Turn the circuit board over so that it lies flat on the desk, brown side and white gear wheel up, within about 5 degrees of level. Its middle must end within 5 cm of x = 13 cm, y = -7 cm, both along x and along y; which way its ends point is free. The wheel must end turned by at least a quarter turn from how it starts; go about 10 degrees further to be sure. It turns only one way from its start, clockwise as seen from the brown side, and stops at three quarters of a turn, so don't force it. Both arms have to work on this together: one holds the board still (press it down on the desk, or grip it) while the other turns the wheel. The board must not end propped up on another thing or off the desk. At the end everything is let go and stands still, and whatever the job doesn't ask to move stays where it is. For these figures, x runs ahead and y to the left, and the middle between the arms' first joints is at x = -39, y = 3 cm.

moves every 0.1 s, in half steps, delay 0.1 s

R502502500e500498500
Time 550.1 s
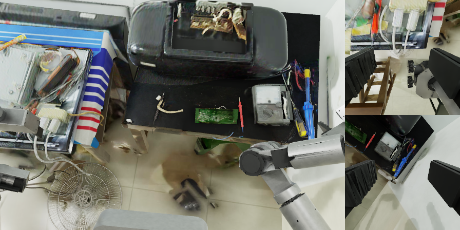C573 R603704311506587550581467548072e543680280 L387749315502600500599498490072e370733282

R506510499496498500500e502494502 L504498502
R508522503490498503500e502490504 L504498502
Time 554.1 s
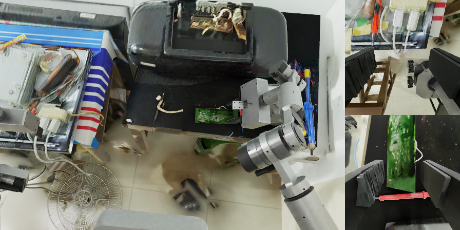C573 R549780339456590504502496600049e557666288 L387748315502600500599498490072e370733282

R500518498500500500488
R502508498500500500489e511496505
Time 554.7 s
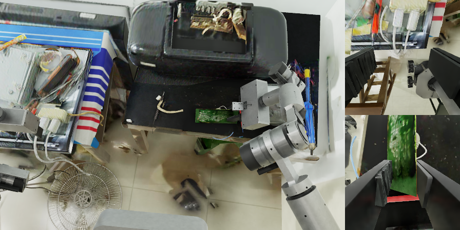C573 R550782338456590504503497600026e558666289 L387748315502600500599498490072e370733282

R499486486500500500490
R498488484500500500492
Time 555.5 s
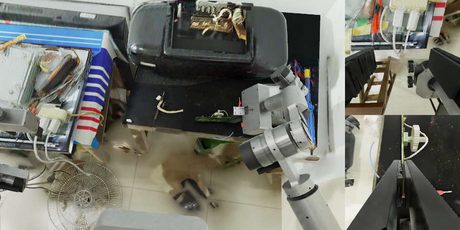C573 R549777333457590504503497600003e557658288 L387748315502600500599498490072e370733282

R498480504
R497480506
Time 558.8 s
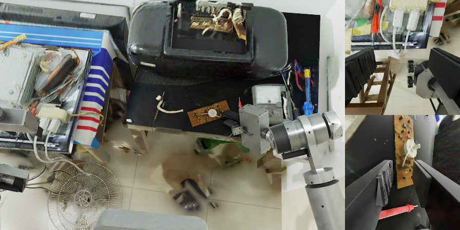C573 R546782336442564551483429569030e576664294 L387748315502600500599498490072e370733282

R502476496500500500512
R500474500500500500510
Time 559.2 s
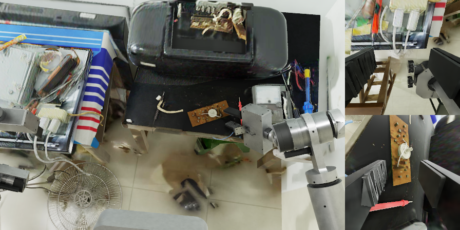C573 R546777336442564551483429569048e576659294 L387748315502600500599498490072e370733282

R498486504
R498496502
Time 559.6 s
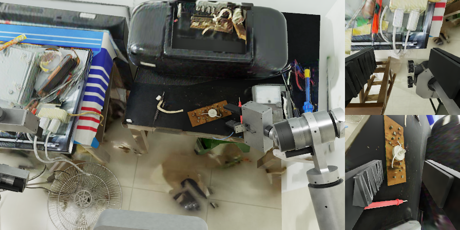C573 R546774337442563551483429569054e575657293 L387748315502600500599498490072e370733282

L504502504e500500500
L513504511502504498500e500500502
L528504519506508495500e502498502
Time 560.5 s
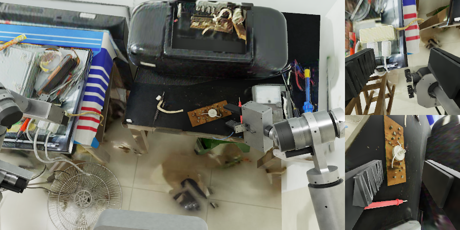C573 R546774337442563551483429569054e575657293 L408752328512599510596491474072e372731285

L609518542513524489500e515492513
L614520537515524488500e517492512
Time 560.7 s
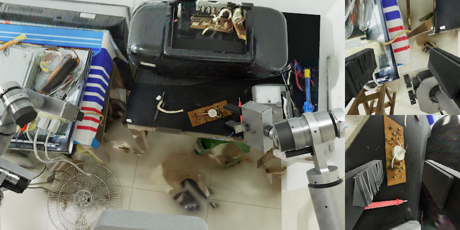C573 R546774337442563551483429569054e575657293 L420754333518597515593488465072e374730286

L620524532515524488500e517492510
L623526528515524486500e519492512
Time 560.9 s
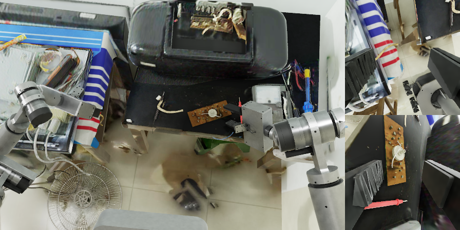C573 R546774337442563551483429569054e575657293 L434756338524595518589486456072e376729287

L625526524517524486500e519492510
L622528518517526488500e519490512
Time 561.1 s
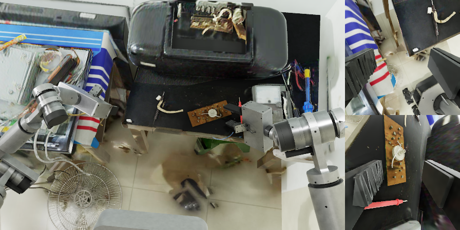C573 R546774337442563551483429569054e575657293 L448759341531592522583484447072e378728288

L620530510517526488500e519490512
L615530507517526486500e519490510
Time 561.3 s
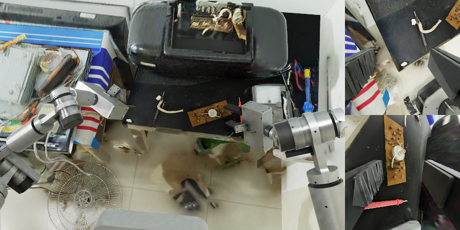C573 R546774337442563551483429569054e575657293 L462762343539589525576484437072e380727290

L609532501517524486500e519492510
L602532496517524488500e521490510
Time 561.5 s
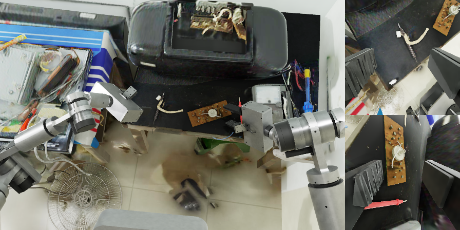C573 R546774337442563551483429569054e575657293 L475765344546585526569484429072e382726291

L596530493517524488500e523490510
L588528491517522488500e521492508
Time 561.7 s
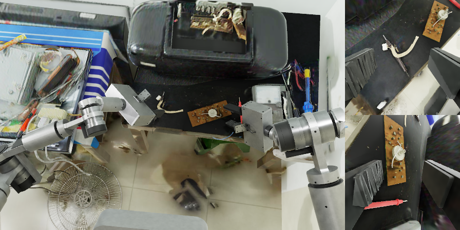C573 R546774337442563551483429569054e575657293 L486768343553580527561486422072e384725292

L579526488517522490500e521492508
L569524487515520490500e519492506
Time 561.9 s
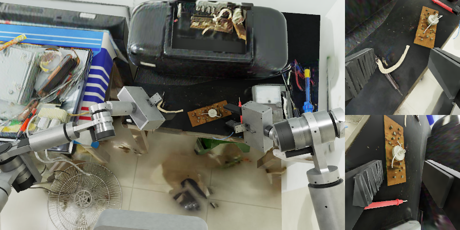C573 R546774337442563551483429569054e575657293 L496771342559576528553489416072e386724293

L561522486513518489500e517494504
L553522485513516491500e515494505
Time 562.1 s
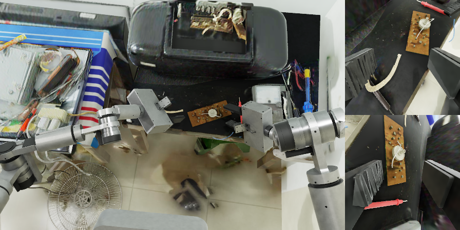C573 R546774337442563551483429569054e575657293 L503773341565571527546492412072e388724293

L545518486513516493500e515494505
L537514486511514493500e512496503
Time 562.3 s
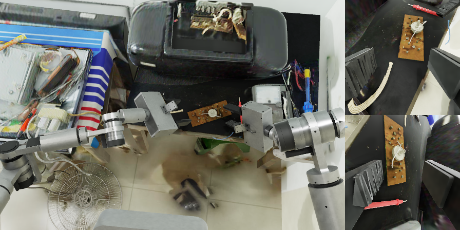C573 R546774337442563551483429569054e575657293 L509776339569567526540494409072e390723294

L529512489509510493500e510496503
L521512490508510495500e508496503
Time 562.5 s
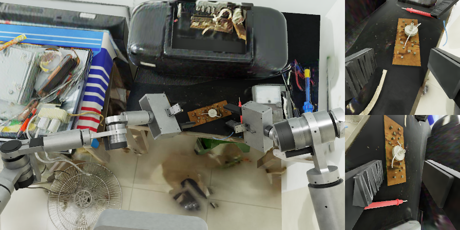C573 R546774337442563551483429569054e575657293 L513777338572564526536497407072e391722294

L514508495506508497500e506498501
L508504497e504500502
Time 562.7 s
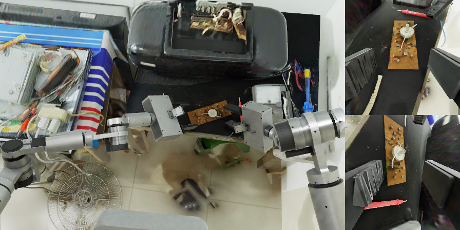C573 R546774337442563551483429569054e575657293 L515778337574562525532499405072e392722294

Le502500500
hold
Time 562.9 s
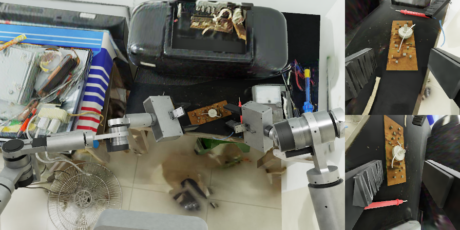C573 R546774337442563551483429569054e575657293 L516778337575562525532500405072e392722294

hold
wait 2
R496502502497488488500 L502502500500500500488
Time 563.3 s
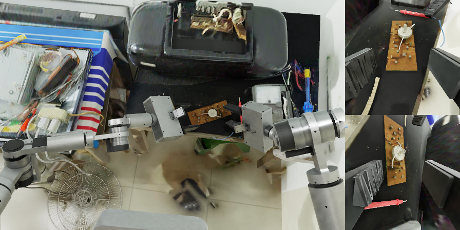C573 R546774337442563551483429569054e575656293 L516778337575562525532500405072e392722294

R490504505494476477500 L504506502500500500488
R485500508495474474500 L504508502500500500486
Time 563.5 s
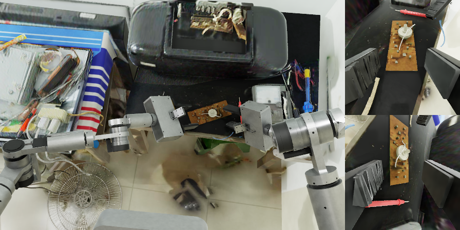C573 R545775336443569545474433569054e572655292 L516779337575562525532500405062e393722294

R484498506495474474500 L504510502500502500488
R484500506493474475493 L504508500500502500486
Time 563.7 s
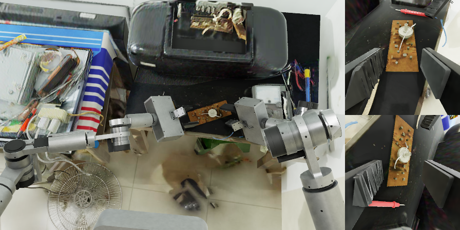C573 R544775337446575538461437568054e567652290 L517780337575562525531500405050e393722294

R485500508493474475493 L504508500500500500488
R485502508495472472500 L504508500500500500485
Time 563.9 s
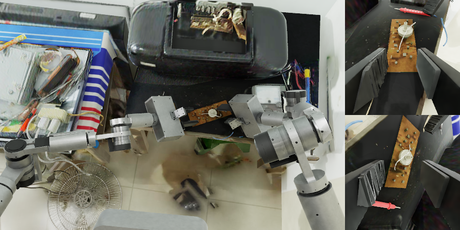C573 R542775337450581531449444565048e562650288 L517780337575562524531500405038e394722294

R486504505495472472500 L504508502500500500488
R486502505493472475495e458508480 L504508502500502500486
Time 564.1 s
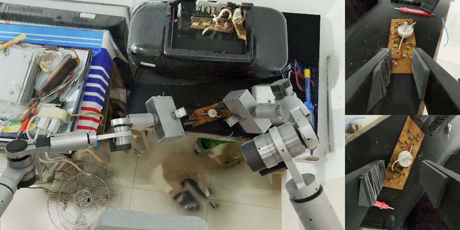C573 R541775339456587525437451560048e555650285 L517781337575562524531500405026e395722294

R486504505493472475495e464512483 L504510500500502500488
R484504506495474474500 L502508502
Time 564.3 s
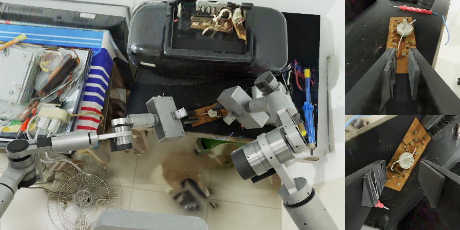C573 R540775339463591518426460554043e550652283 L518782337575562524530500405014e395722294

R488504503493474473500 L500508500
R494504501496484484500 L500504500
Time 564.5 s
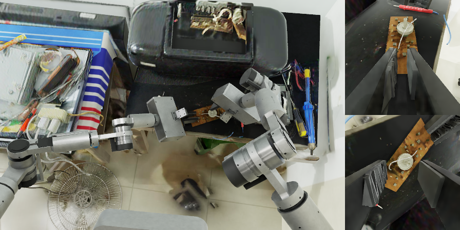C573 R538776340471595512418469548043e546654281 L518783338575562524530500405013e396722294

R494504503499486486495e494508499 L502504500
R492502503494480480495e492516497 L500508500
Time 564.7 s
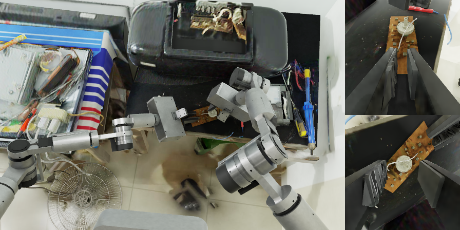C573 R538776340476597510413474543041e543657280 L518783338575562524530500405013e396722294

R490502503497484486500 L500506500
R492504505497486486500 L498504500
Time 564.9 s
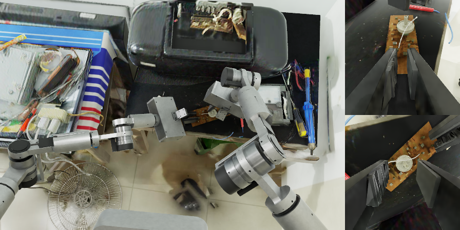C573 R536776340482598507409481537038e542658279 L518784338575562524530500405013e396722294

R492504503494484484500 L498504498
R492506503496486484500e498518502 L498506498
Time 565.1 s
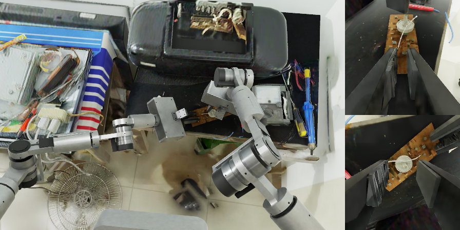C573 R536776341487599504406486533038e541661279 L518784337575561524530500405013e396722294

R496504502499492492500e505502506 L498504500
R496504502500494496500 L498504500
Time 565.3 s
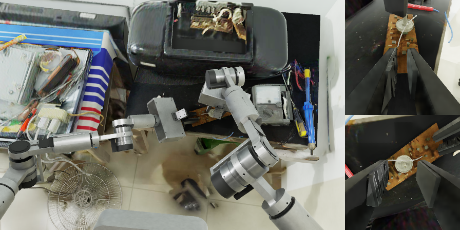C573 R535777341492600502404492528038e541663279 L518784337576561524530500405013e396723294

R498506500497494492500 L498504500
R496506500497492492500 L498504498
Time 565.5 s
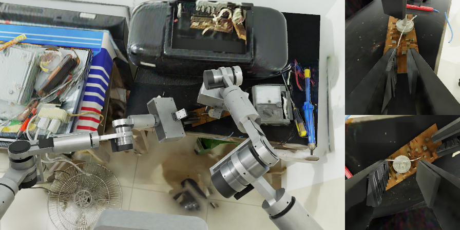C573 R535777341494600502404494526038e541664279 L518784337576561524530500405013e396723294

R498506502499494494500 L496506498
R498506500500496496500e507502505 L496506500
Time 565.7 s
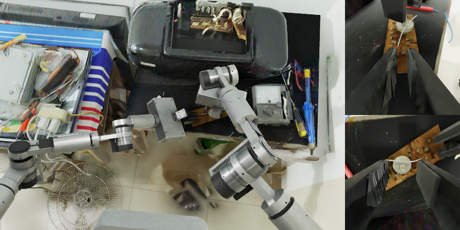C573 R535778341497600501403497524038e541665279 L518784337576561524530500405013e396723293

R498504498e511496509 L498504500
R496504498
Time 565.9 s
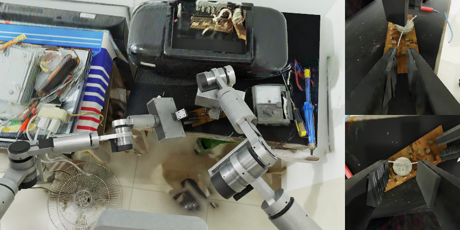C573 R534779341498600500402498522038e541666280 L518784337576560524530500405013e396723293

R500504500
R500506500500498498500
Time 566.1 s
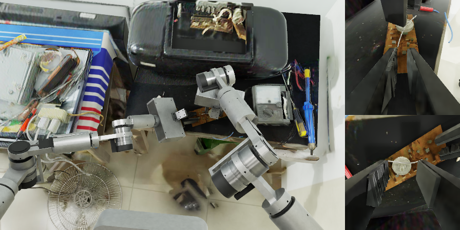C573 R534779341498600500402498522038e541666280 L518784337576560524530500405013e396723293

R500506500
R500506498e511496509
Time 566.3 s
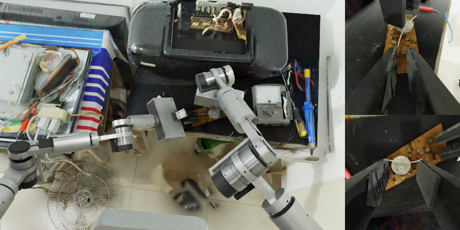C573 R534779341499600501402499521038e542666280 L518784337576560524530500405013e396723293

R500504500e513496509
R498502500
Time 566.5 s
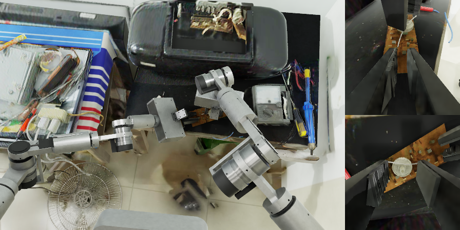C573 R534780341499600500402499521038e542666281 L518784337576560524530500405013e396723293

R500506500
R500506500498498498500
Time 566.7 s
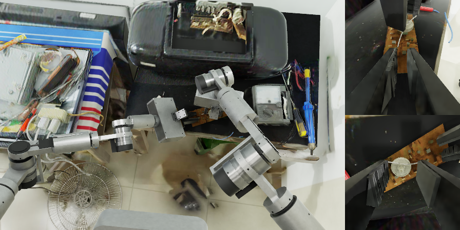C573 R534780341499600500402499521038e543666281 L518784337576560524530500405013e396723293

hold
Re509492505
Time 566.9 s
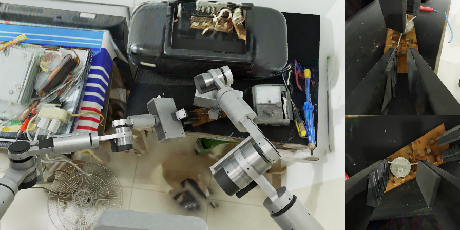C573 R534781341500600500402500520038e543667281 L518784337576560524530500405013e396723293

Re507490505
hold
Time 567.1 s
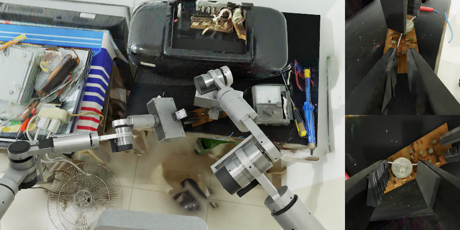C573 R534781341500600500402500520038e544667282 L518784337576560524530500405013e396723293

hold
hold
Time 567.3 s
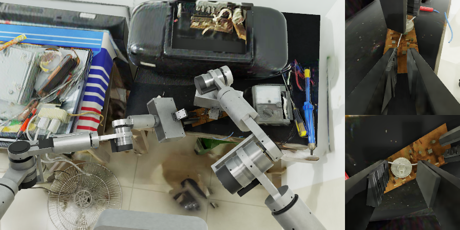C573 R534781341500600499402500520038e544666282 L518784337576560524530500405013e396723293

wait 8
R500500498500500500495
R502500496500500500495
R504500498500500500494
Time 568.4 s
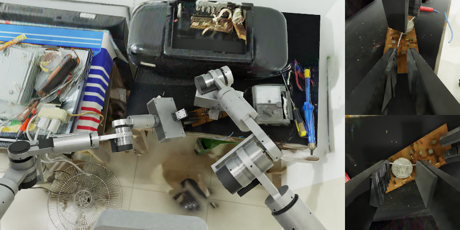C573 R535781341500600499402500521034e544666282 L518784337576560524530500405013e396723293

R502500500500500500494
R500500500500500500494
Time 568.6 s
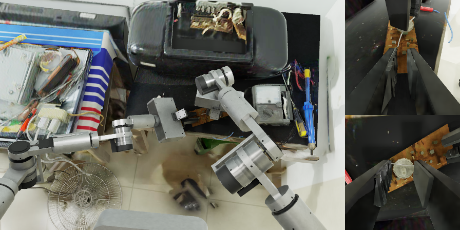C573 R535781341500600499402500521029e544666282 L518784337576560524530500405013e396723293

R500500500500500500494
R500500500500500500494e504492504
